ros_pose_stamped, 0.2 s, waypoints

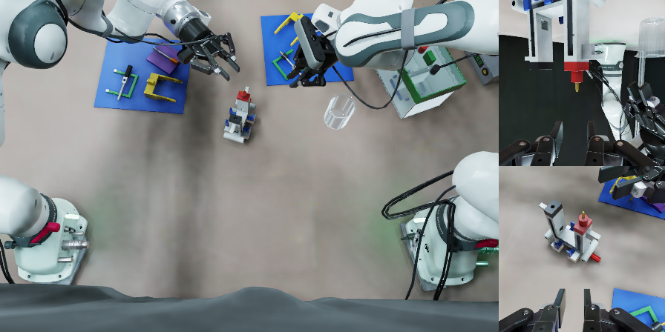R 365 -120 167, -14 51 -85, 96 27 0, 24. L 374 47 191, -74 -67 -1, 67 -74 0, 31. Camera -172 1 1146, 29 0 -96, 1 -100 1
right_pose: {position: {x: 0.3651, y: -0.1202, z: 0.1672}, orientation: {x: -0.579, y: -0.766, z: -0.169, w: 0.221}}
right_gripper: {position: 0.0236}
left_pose: {position: {x: 0.3744, y: 0.0471, z: 0.1910}, orientation: {x: 0.662, y: 0.255, z: -0.658, w: 0.251}}
left_gripper: {position: 0.0314}

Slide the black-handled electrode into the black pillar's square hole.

right_pose: {position: {x: 0.3652, y: -0.1201, z: 0.1673}, orientation: {x: -0.579, y: -0.766, z: -0.169, w: 0.221}}
right_gripper: {position: 0.0240}
left_pose: {position: {x: 0.3723, y: 0.0523, z: 0.1880}, orientation: {x: 0.679, y: 0.215, z: -0.648, w: 0.268}}
left_gripper: {position: 0.0317}
